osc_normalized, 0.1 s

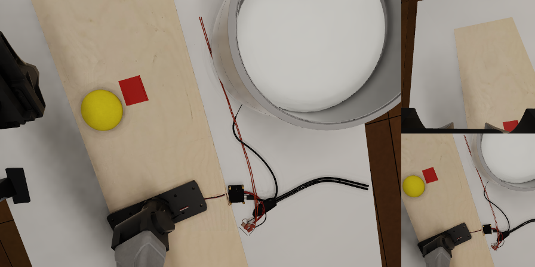R 310 28 180, 62 -11 -77, -29 -95 -10, 45. Camera 220 -187 555, -18 7 -98, -39 -92 1

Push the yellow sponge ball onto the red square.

[-0.034, 0.024, -0.049, 0.024, 0.032, -0.089, -0.21]
